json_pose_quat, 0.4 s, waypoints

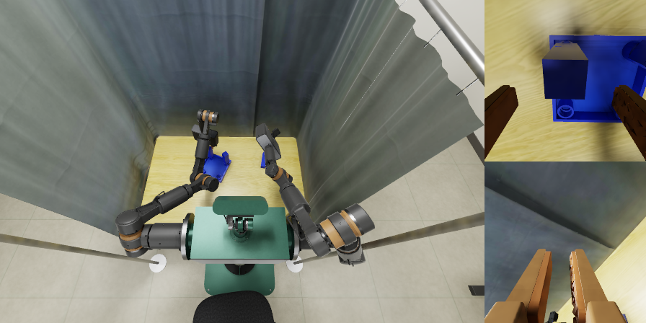R 459 -118 447, 93 -3 -38, -33 -55 -77, 10. L 552 196 161, 1 1 -100, -36 -93 -1, 54. Camera -133 2 1233, 48 -1 -88, 0 -100 1
{"right": {"position": [0.459, -0.118, 0.447], "rotation": [0.254, -0.727, 0.400, -0.496], "gripper": 0.010}, "left": {"position": [0.552, 0.196, 0.161], "rotation": [0.005, -0.983, 0.185, -0.004], "gripper": 0.054}}

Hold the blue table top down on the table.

{"right": {"position": [0.459, -0.116, 0.440], "rotation": [0.243, -0.742, 0.386, -0.491]}}
